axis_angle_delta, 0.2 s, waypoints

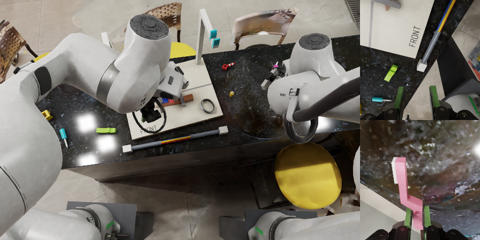R 407 -374 71, -17 -22 -96, 84 -55 -2, 12. L 331 134 222, -11 18 -98, -81 -59 -2, 31. Camera 75 5 917, 32 2 -95, 4 -100 -1

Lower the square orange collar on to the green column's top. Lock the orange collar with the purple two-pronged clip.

right position: -0.4 4.0 0.6; rotation: 0.30 -0.60 0.74 2.3; gripper: 0.0
left position: -3.9 0.4 0.0; rotation: -0.11 -0.41 0.90 3.9
